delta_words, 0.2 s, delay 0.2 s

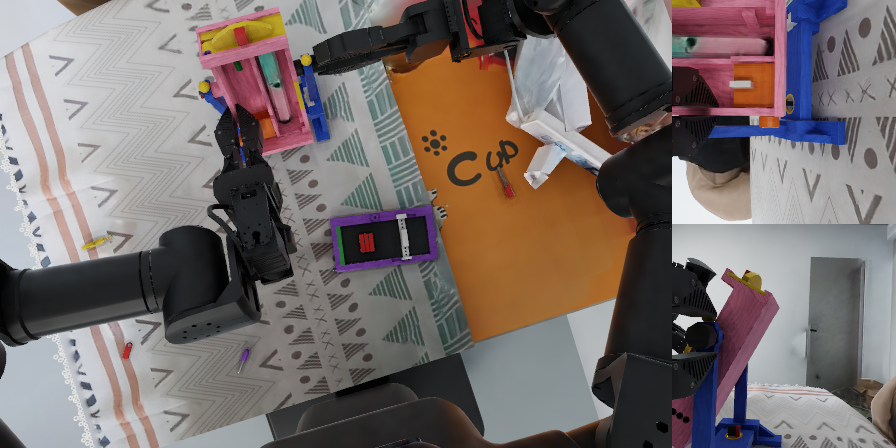R -12 621 228, -97 0 -26, -1 100 3, 35. L -144 668 158, -22 49 84, -97 0 -26, 7. Camera 808, 1 100 -1, 100 -1 0

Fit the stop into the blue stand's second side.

R right 27 down 1 away 8 tipright 1 open 1 L right 0 tipaway 0 close 7
